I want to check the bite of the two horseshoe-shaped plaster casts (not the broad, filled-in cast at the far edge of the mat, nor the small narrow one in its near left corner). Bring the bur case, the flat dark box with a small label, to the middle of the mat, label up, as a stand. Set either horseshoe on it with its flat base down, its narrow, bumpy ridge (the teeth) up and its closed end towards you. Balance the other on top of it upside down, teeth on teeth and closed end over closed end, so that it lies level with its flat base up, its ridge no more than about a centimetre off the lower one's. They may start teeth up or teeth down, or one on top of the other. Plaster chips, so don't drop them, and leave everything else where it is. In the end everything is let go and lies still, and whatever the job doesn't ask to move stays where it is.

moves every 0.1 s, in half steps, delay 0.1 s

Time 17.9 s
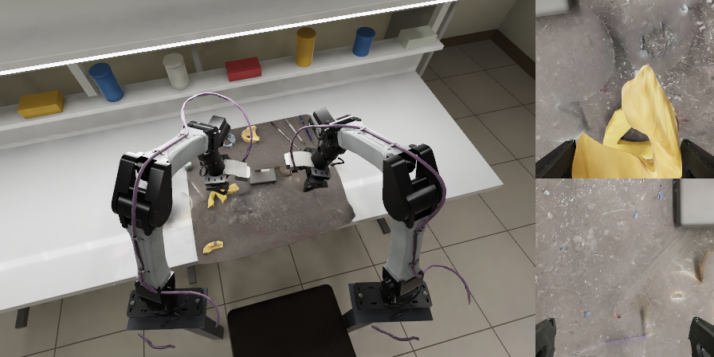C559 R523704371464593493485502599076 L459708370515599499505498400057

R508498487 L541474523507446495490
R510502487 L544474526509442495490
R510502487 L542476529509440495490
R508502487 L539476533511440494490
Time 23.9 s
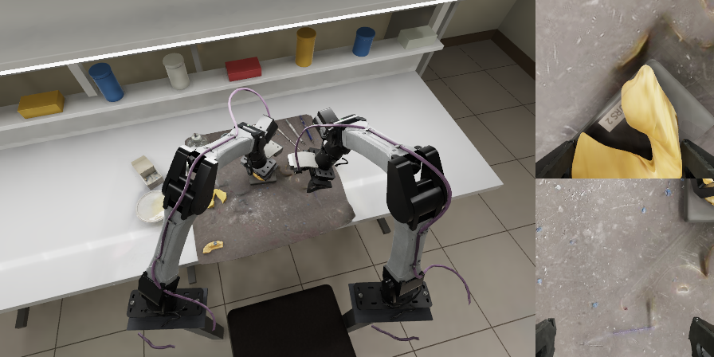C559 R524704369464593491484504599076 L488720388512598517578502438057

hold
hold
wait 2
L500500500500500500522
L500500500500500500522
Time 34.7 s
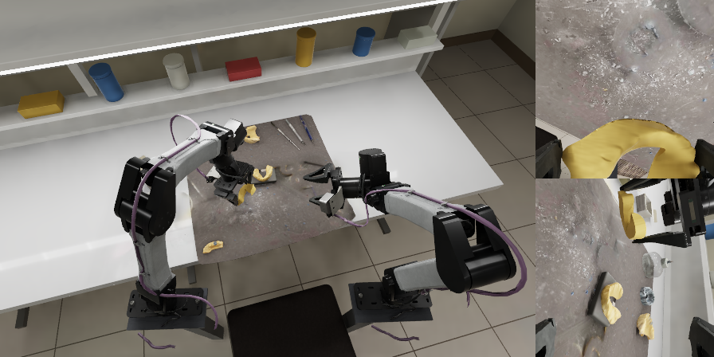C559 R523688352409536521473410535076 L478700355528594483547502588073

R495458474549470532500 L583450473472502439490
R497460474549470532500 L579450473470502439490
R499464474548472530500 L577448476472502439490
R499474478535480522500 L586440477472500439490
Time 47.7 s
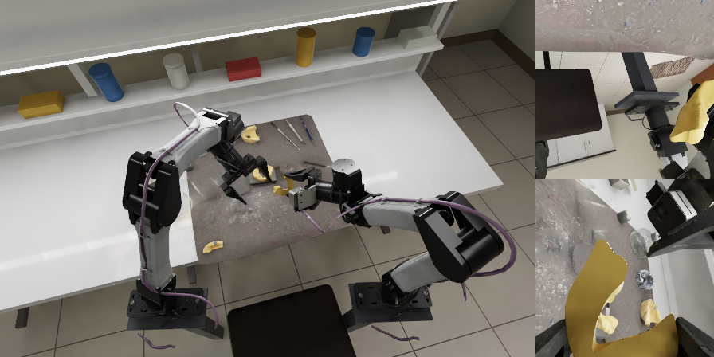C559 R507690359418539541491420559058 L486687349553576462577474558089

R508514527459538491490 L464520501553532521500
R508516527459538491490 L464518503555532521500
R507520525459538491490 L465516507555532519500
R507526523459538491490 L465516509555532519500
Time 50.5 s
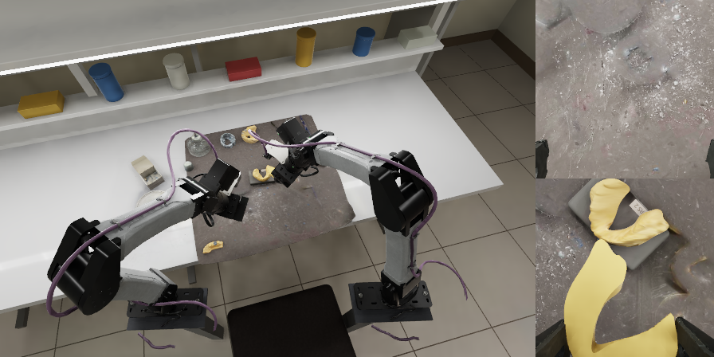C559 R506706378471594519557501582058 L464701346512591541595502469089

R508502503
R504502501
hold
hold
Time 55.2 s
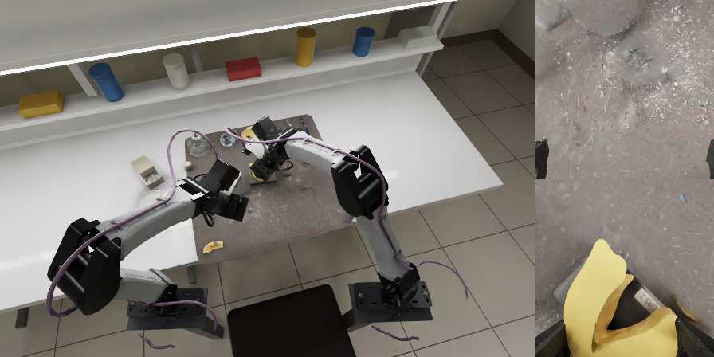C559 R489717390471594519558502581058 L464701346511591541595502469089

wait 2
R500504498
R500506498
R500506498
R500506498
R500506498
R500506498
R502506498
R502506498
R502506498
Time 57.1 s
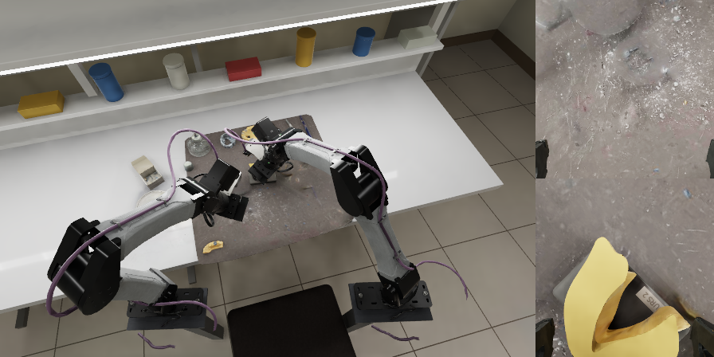C559 R490718389472594518558502581078 L464701346511591541595502469089

R498494502
R506466497
R515442490
R526414482
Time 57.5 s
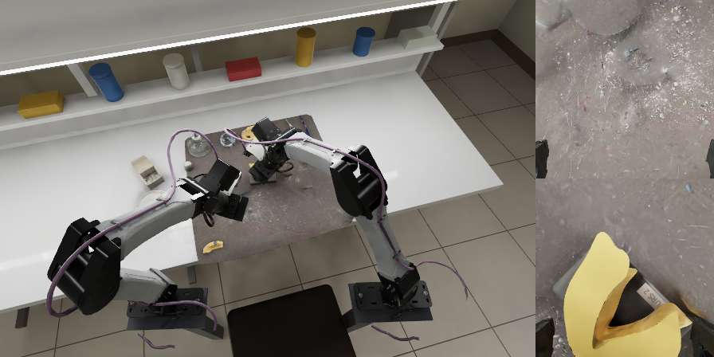C559 R490719388473595517558502581078 L464701346511591541595502469089

R532382480
R524388487507500507500
R517416492507498507500
R510454497504498503500
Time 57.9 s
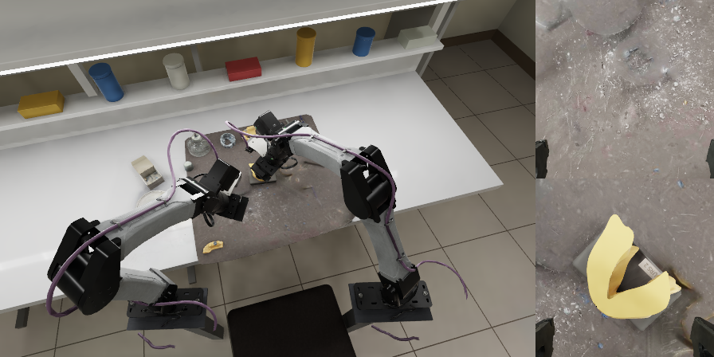C559 R492706386472594517558502581078 L464701346511591541595502469089

R510478497
R508480499
R506478501
R504478501
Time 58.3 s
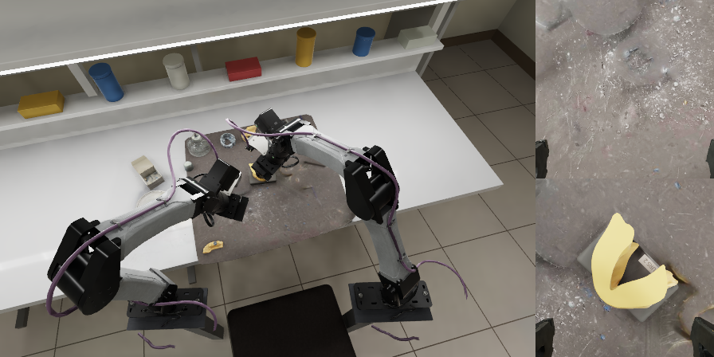C559 R493707385473595516558502581078 L464701346511591541595502469089

R504478503
R504480503
R504488501
hold
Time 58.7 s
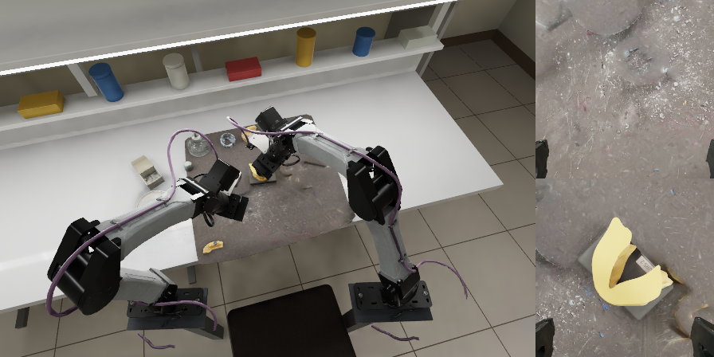C559 R493704385472594518557502582078 L464701346511591541595502469089

R502506498
R500508498
R500506498
R500504500
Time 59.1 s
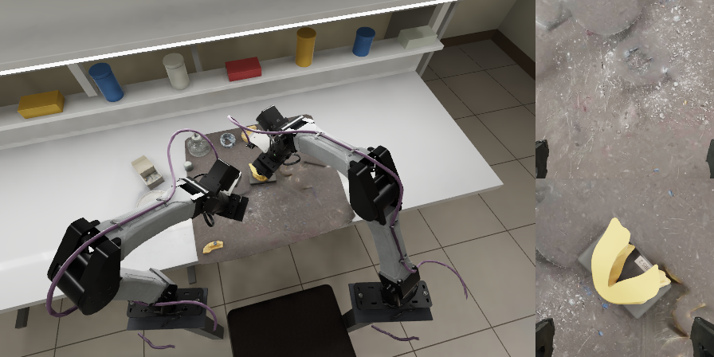C559 R494703385471594518557502582078 L464701346511591541595502469089

R500506500
R500504500
R500504500
R500504500
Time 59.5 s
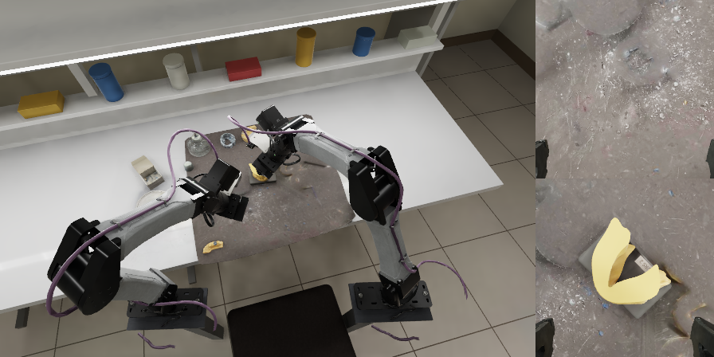C559 R494703385471594518557502582078 L464701346511591541595502469089

R500504500
R500504500
R500504500
R500504500
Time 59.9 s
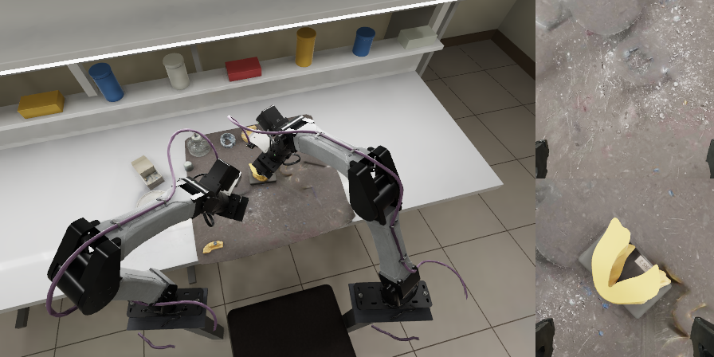C559 R494703385471594518557502582078 L464701346511591541595502469089

R500504500
R500504500
R500504500
hold
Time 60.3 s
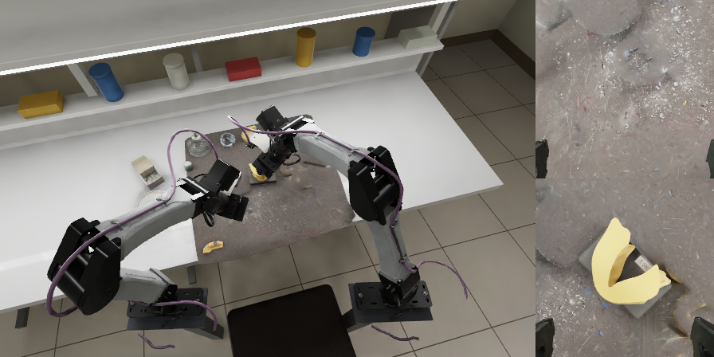C559 R494703385471594518557502582078 L464701346511591541595502469089

done
